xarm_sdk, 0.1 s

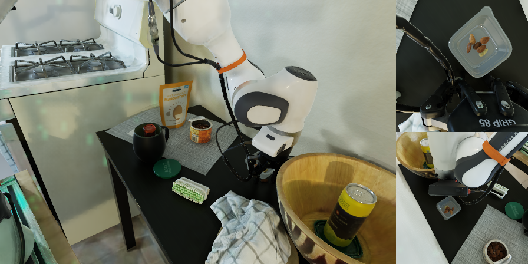R 615 -229 15, 8 8 -99, 71 -71 0, 48. Camera 95 -437 502, 61 58 -54, 71 -70 5
arm.set_servo_cartesian([614.8, -229.4, 15.1, 180.0, -6.6, 44.9])
arm.set_gripper_position(467)

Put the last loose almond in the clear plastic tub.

arm.set_servo_cartesian([615.9, -230.2, 12.5, 179.8, -6.9, 45.0])
arm.set_gripper_position(464)
